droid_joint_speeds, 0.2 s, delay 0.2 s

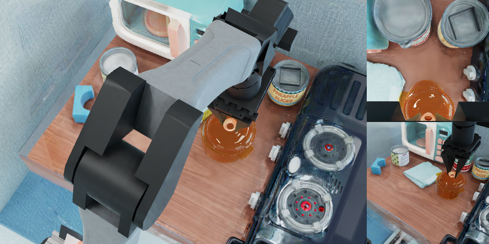R joints -5 111 81 -49 -1 -5, 363 -32 73, 21 0 -98, 0 -100 0, 20. Camera -15 -140 858, 39 20 -90, 46 -89 0

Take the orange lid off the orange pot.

[-0.09, -0.49, -0.64, 0.17, -0.02, -0.08, 0.86]
